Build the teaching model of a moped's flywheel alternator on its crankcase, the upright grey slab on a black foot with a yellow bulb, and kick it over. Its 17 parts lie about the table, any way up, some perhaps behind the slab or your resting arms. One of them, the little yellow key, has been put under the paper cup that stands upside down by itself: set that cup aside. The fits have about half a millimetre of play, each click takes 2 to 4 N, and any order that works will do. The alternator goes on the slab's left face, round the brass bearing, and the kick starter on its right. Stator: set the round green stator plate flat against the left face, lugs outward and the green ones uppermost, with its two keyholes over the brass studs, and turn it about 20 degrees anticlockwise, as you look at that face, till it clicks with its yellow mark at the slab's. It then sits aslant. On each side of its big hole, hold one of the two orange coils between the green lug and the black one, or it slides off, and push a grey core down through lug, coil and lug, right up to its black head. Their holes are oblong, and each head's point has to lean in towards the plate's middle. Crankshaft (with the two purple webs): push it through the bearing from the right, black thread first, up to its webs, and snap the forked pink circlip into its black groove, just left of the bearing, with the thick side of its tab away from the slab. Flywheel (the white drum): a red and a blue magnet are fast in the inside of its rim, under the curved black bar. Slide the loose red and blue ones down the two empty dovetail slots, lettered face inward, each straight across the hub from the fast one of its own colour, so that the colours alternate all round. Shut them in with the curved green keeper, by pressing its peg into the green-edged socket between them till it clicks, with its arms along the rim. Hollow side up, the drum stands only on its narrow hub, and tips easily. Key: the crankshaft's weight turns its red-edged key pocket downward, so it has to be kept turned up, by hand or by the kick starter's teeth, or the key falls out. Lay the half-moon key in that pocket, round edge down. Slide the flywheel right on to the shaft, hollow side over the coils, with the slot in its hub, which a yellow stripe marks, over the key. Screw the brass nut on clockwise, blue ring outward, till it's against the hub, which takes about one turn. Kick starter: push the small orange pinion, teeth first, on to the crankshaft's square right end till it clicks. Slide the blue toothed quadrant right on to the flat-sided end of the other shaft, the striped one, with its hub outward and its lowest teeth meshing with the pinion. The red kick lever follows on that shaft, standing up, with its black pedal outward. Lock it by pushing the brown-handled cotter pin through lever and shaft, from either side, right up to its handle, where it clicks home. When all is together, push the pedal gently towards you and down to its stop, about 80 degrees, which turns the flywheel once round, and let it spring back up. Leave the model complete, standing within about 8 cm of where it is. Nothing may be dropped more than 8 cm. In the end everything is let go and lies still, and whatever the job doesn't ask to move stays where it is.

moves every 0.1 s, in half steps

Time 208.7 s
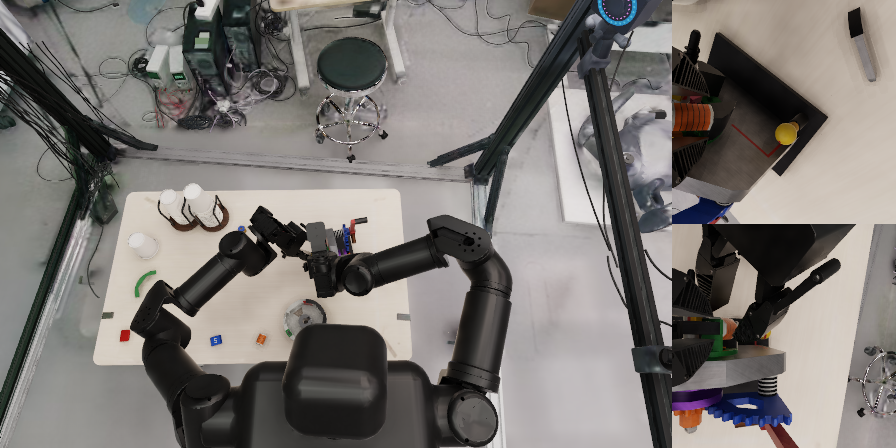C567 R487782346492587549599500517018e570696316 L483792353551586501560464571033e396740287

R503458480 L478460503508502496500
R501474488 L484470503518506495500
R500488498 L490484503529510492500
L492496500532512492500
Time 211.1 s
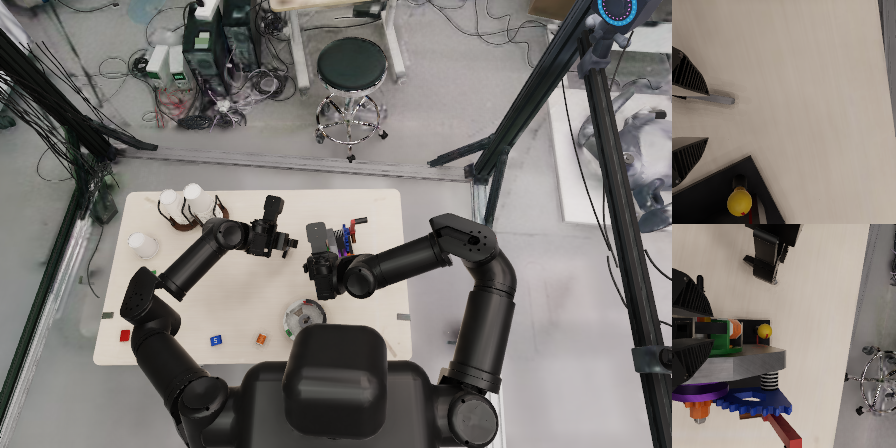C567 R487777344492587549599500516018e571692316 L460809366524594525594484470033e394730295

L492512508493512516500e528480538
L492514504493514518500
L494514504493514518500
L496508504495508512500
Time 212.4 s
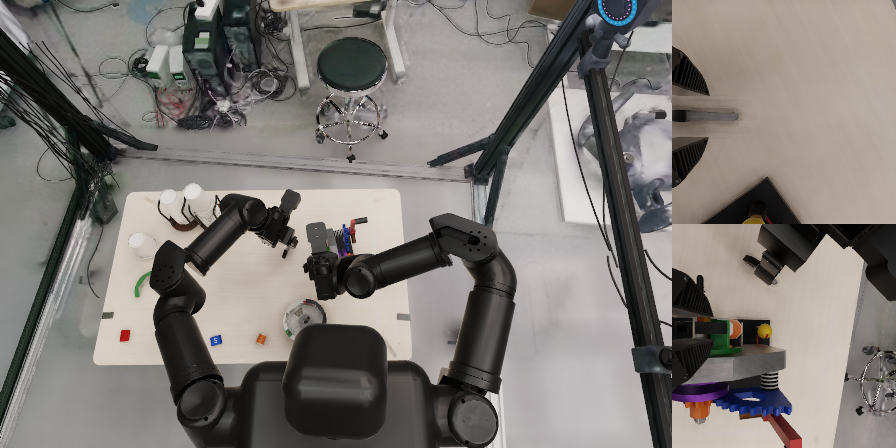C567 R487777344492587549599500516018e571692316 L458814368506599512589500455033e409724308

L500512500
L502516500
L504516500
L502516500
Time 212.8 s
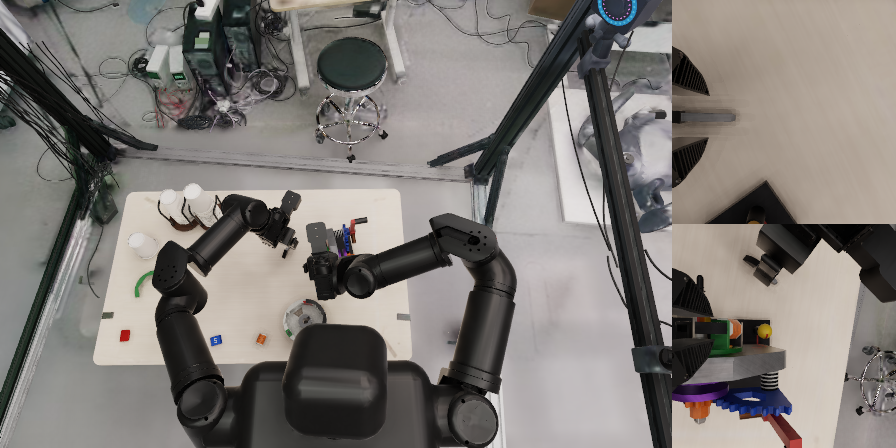C567 R487777344492587549599500516018e571692316 L458817368506599512589500455033e410725308

L502516500
L502516500
L504516500e506494504
L502516500e506494506
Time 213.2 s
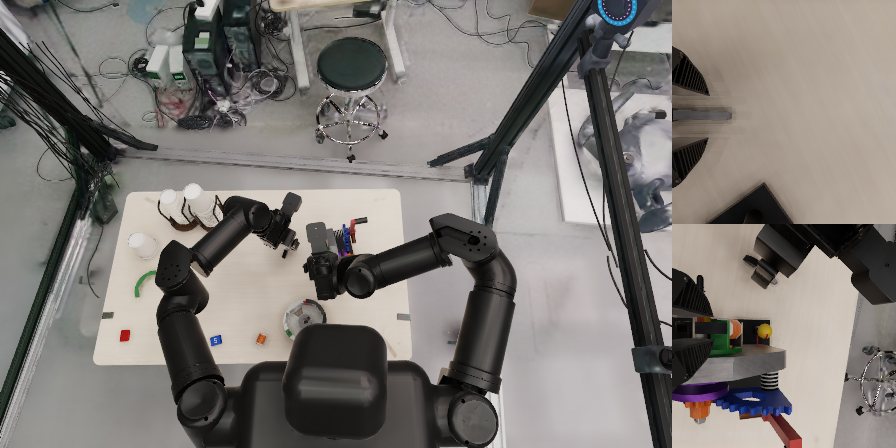C567 R487777344492587549599500516018e571692316 L458820368507599511589499455033e411725308

L500514502500500504500
L500514502
L504508502
L500510502
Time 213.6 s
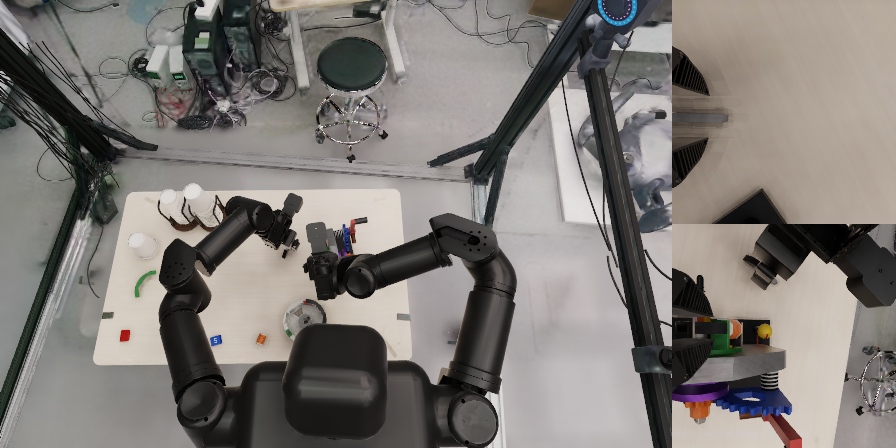C567 R487777344492587549599500516018e571692316 L458822368505599511589501455033e413725309

L502514502
L502514500
L502512500
L502506500500500498467
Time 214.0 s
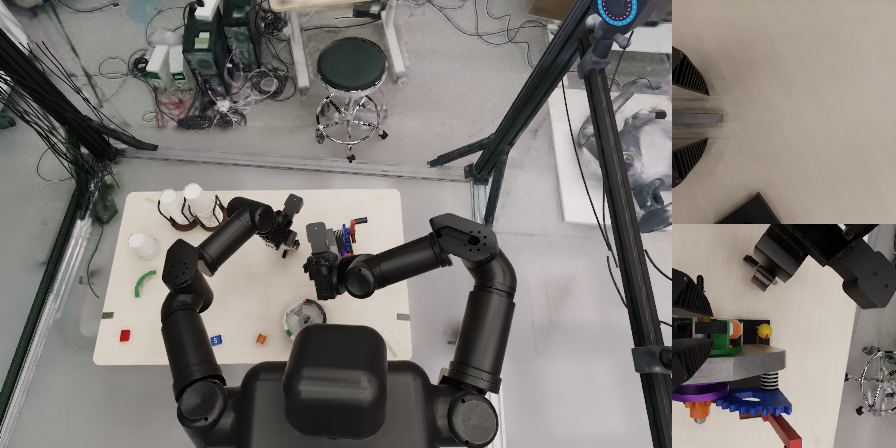C567 R487777344492587549599500516018e571692316 L458824369505599511589500455029e414726309

L502502498500500500467
L500502498500500500476
L502502498500500500494
L502500498500500500493
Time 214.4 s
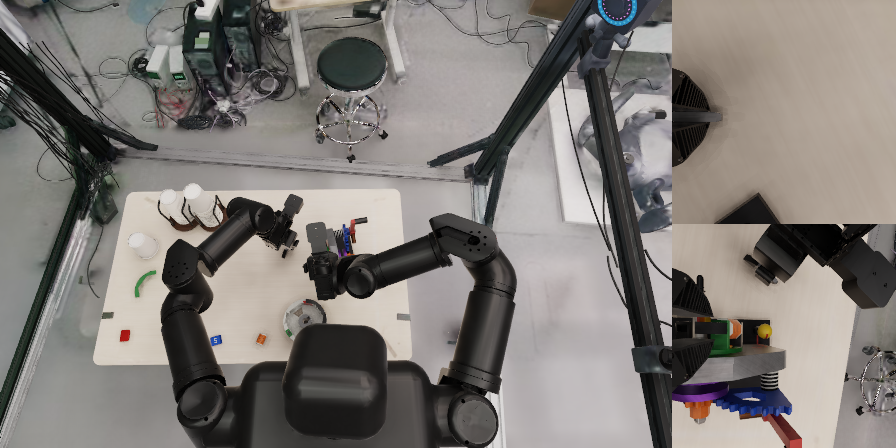C567 R487777344492587549599500516018e571692316 L458824369505599512589501455008e414726309

L502502498500500500493
hold
hold
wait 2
R498494502503500516520 L502486498502498494493
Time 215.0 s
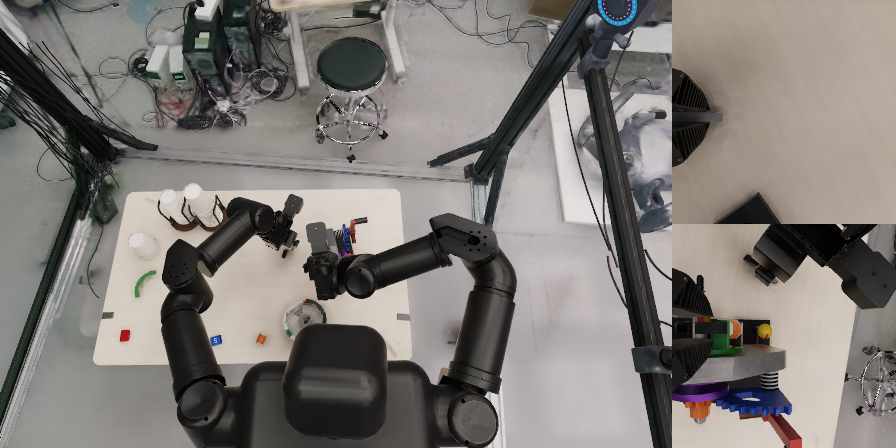C567 R487777344490586550599502517019e573693315 L458824368506599512589500455008e413726308

R496486502506498530520 L502470500503494490493
R502484502506498536516 L498464502507488482493
R500482500506498536506 L504466504509484474493
R500480504504498536500 L500470498510482470493
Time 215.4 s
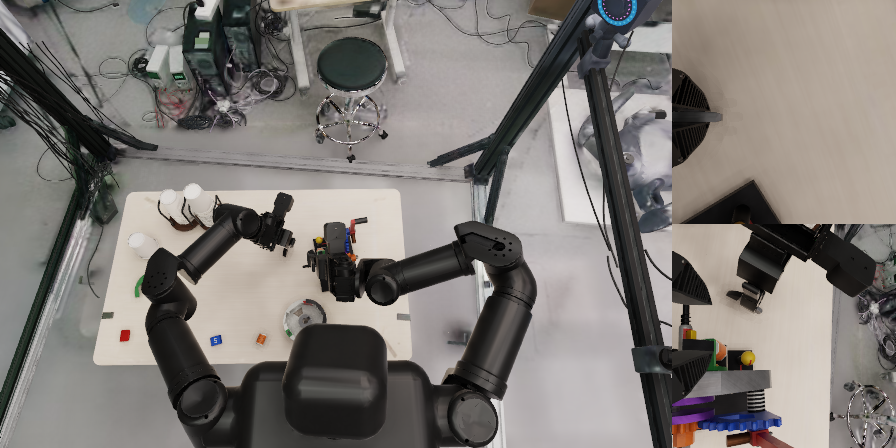C567 R485773345467578553594527520037e585696311 L459818369518597518592489463008e402726303

R498480504504498536500 L506464498510480468493
R498476508504498538500 L506458496510480468493
R496476506502496538500 L508454494510482466493
R497476510502498536500 L508448494510482466493
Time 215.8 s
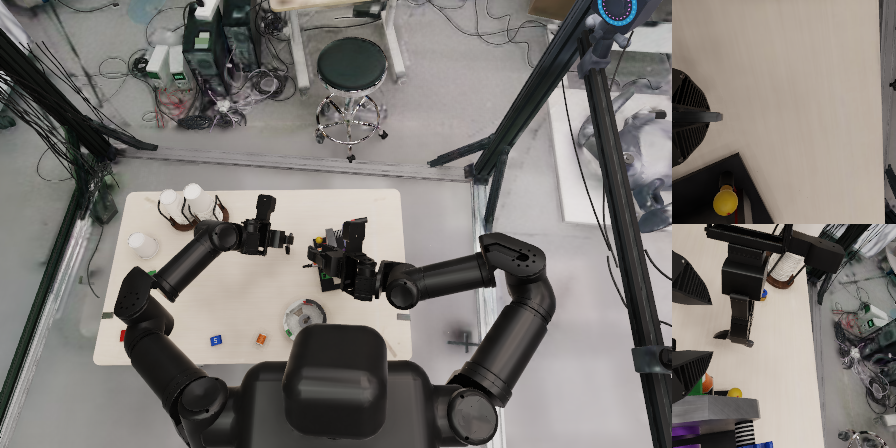C567 R483767347445564554583551523037e596701304 L460809369537588528592469475008e390727292

R497474512502500536500 L506444494508482468493
R495474512502500538500 L508440494508482466493
R495474514502498538500 L508438496508482466493
R495476514498500538500 L506438492508482466493
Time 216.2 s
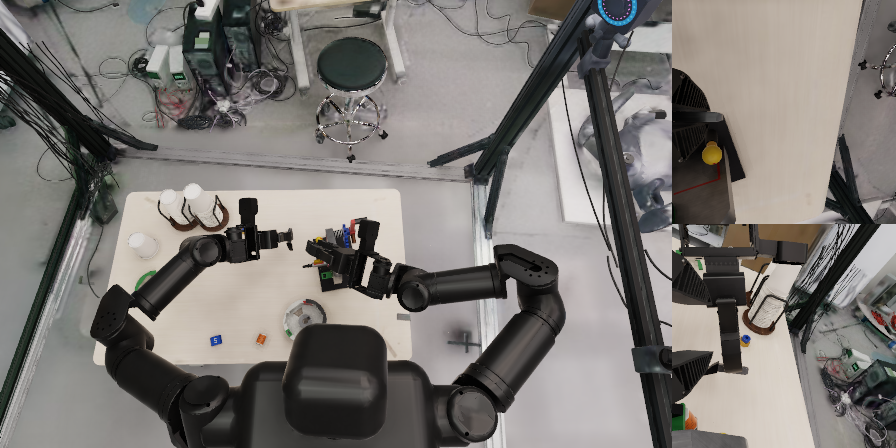C567 R481761348429545553565572525037e603706299 L462796368553575539584449485008e381726282

R497476516498502536500 L508436492508482466493
R497480514496502536500 L506438492506482466493e466474458
R497486514494504538500 L508436492506484466493e470472462
R499488514492506538500 L506438492506484468493
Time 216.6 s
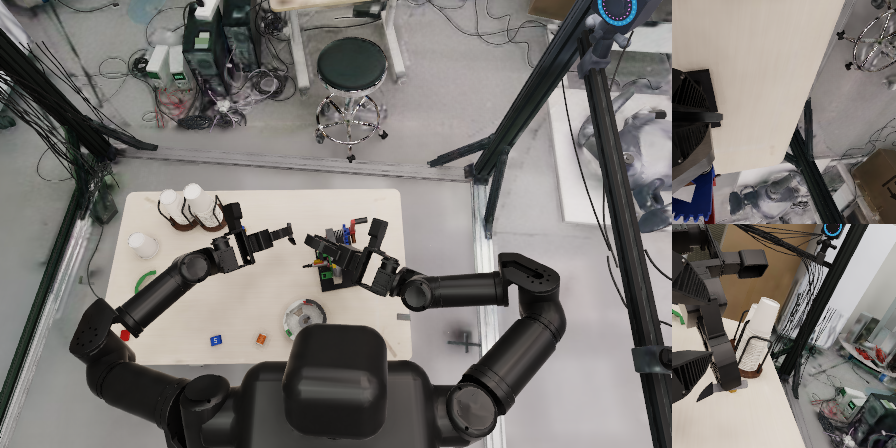C567 R480756351419526553542588522037e605712295 L464783367564558550571430492008e374722273

R499492512490506536500 L508438492504484466493
R501494512488510533500 L509440490504484466493
R501498510486512531500 L508440492504484466493
R498504504482514531500 L508446492504484466493
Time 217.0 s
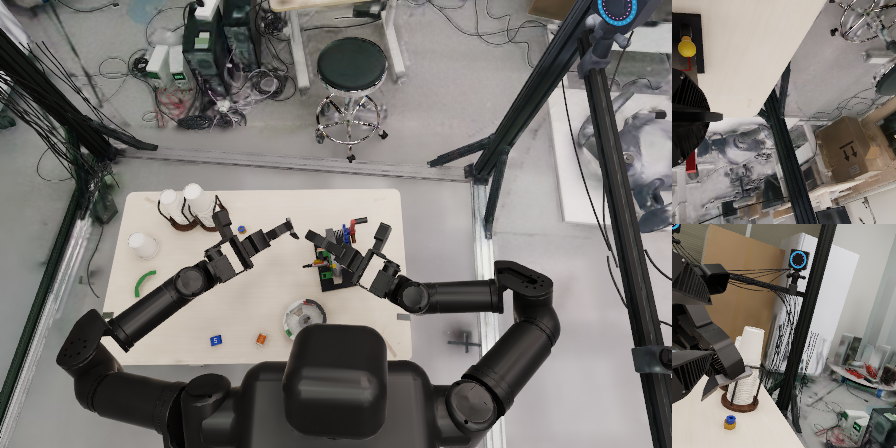C567 R479754353419511557521597512037e604719293 L465770366569540560551414497008e371719267

R498506506482516529500 L506452494504486466493
R498506500489510517500 L504472492503492480493
R498502498496502506500 L504476494501492482493
L504470498503490476493
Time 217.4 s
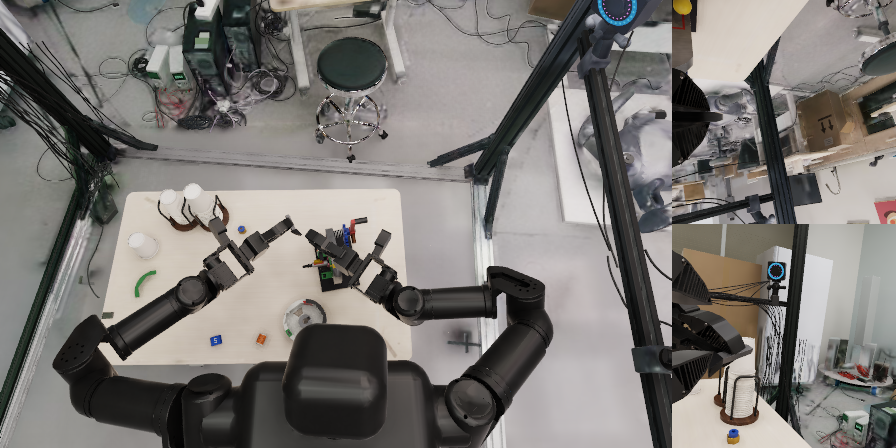C567 R479755353421506561511599504037e602724292 L466763366570525566535406499008e370719264

L504474496503490478493
L504482496501492480493
L504482496501492480493
L502484498501492482493
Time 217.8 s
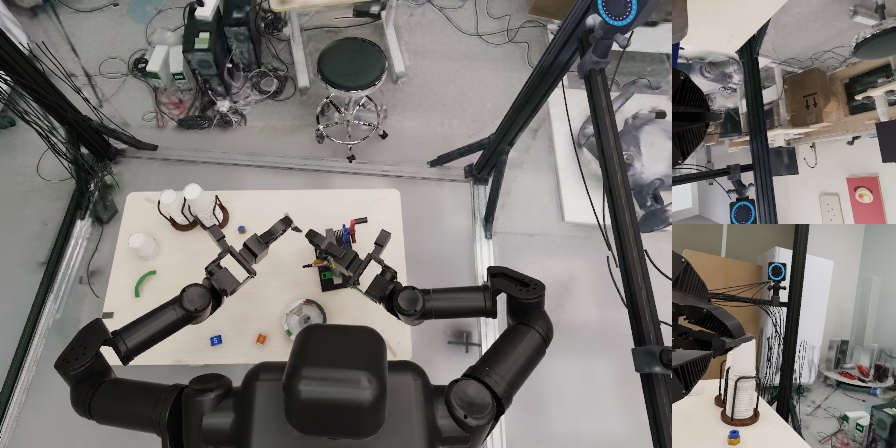C567 R479755353421506561511599504037e603724292 L466759365569514571521402499008e370720262

L504486496501494484493
L504486498503492476493
L504484498504488466493
L504492496502488464493
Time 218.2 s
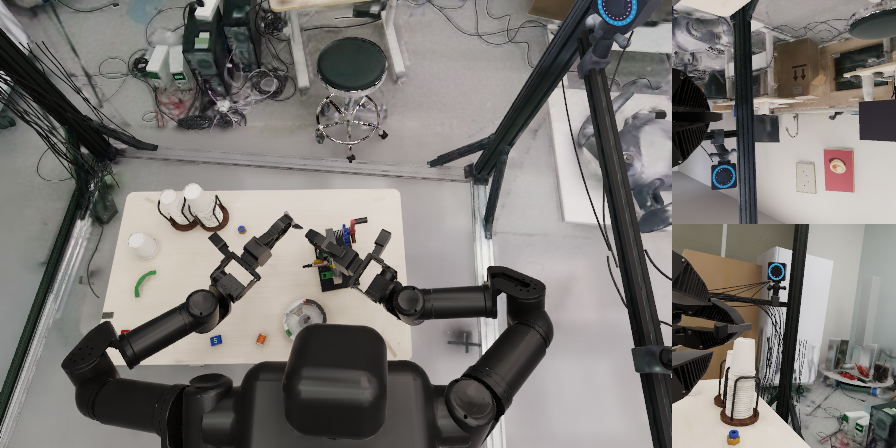C567 R479755353421506561511599504037e603724292 L467755365565499576502400497008e371724262

L504498496502488464493e516532507
L502504500501492478493
L504504500
L500498504
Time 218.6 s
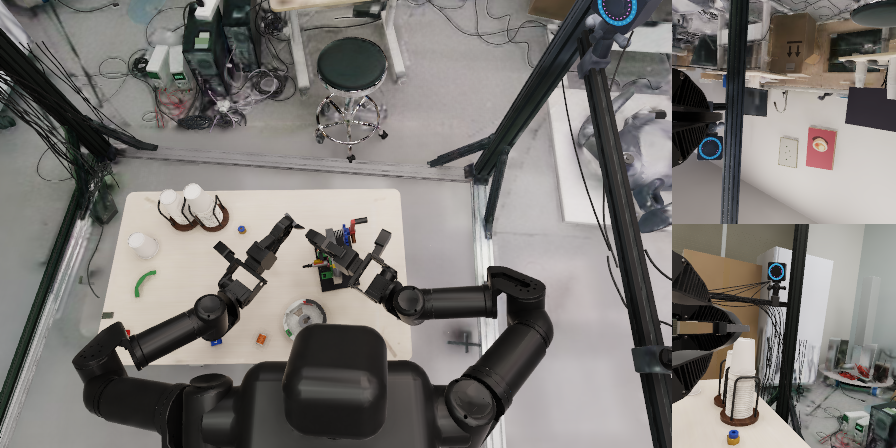C567 R479755353421506561511599504037e603724292 L467756365560490579489401496008e373727262

L500498502
hold
R496500504
R492500508
R485500509
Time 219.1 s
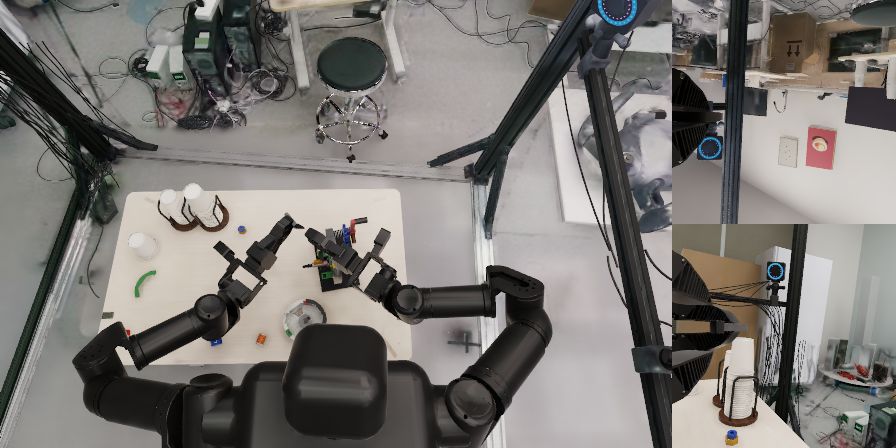C567 R478755354421506561511599504037e602724292 L467756365560490579489401496008e373727262

R485500509
R485500509
R485500509
R488500507
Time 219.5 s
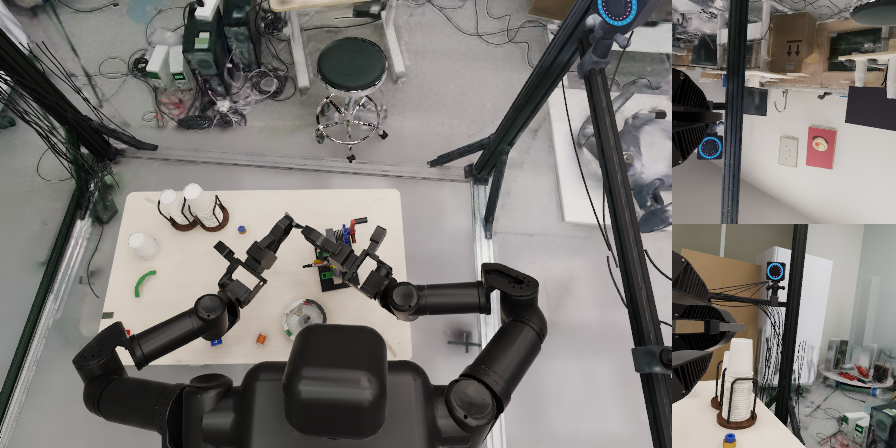C567 R476755356421506561511599504037e599725294 L467756365560490579489401496008e373727262

R488500507
R488502507
R485500509500498498500
R485500509
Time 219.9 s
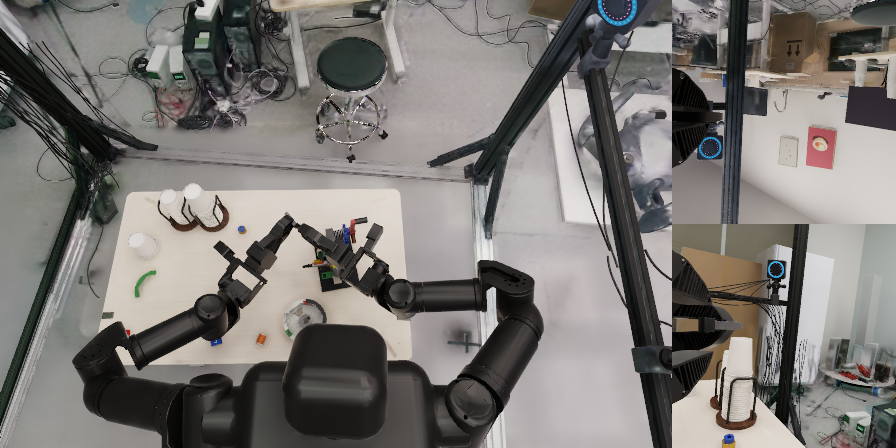C567 R474756358421506561511599504037e598725296 L467756365560490579489401496008e373727262

R490498507
R490502505
R488502507
R488500505
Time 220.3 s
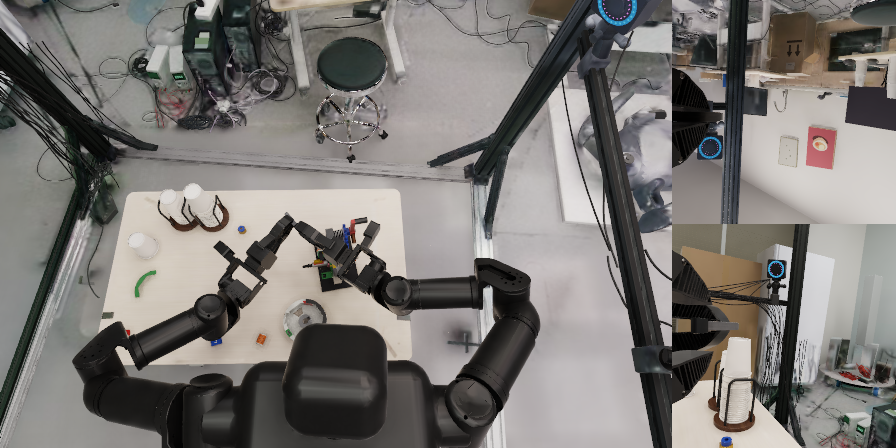C567 R472756359421506561512599504037e596725297 L467756365560490579489401496008e373727262

R490500503
R494500502500498500464
R496500500500498500464
R498498500500500500473
